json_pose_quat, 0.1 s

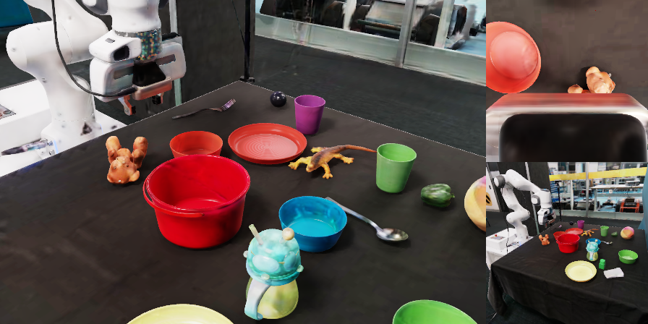R 397 -62 161, -3 0 -100, -3 -100 0, 53. Camera 1103 -588 530, -56 66 -51, 76 65 1
{"arm": {"position": [0.397, -0.062, 0.161], "rotation": [0.001, 1.000, -0.016, -0.014], "gripper": 0.053}}

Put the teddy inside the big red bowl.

{"arm": {"position": [0.350, -0.080, 0.141], "rotation": [0.002, 1.000, -0.012, -0.003], "gripper": 0.052}}
